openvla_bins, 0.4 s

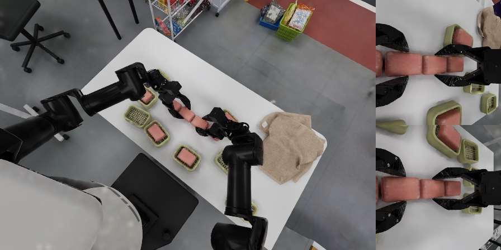R 61 -9 852, -56 -18 81, 58 -78 23, 53. L -10 -59 866, 57 59 58, -58 78 -23, 53. Camera 839, -1 -29 -96

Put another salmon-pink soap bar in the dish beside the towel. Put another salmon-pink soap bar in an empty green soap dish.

128 126 122 128 127 128 104 128 127 123 128 128 129 105
